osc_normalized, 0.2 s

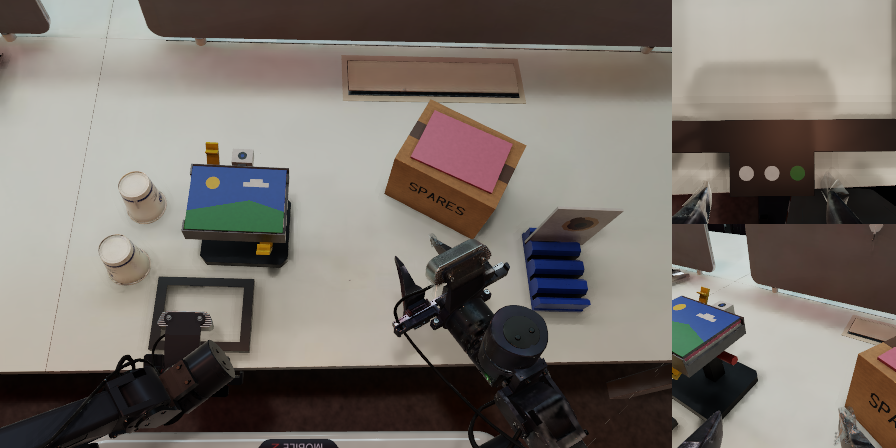R 275 -168 260, 86 46 -21, 47 -88 0, 57. L 177 163 17, 41 -1 -91, -4 -100 -1, 58. Camera 8 -11 957, 41 -6 -91, -2 -100 6

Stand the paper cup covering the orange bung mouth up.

[0.000, 0.000, 0.000, 0.000, 0.000, 0.000, -0.32, 0.006, 0.011, 0.097, 0.006, 0.003, 0.001, -0.33]
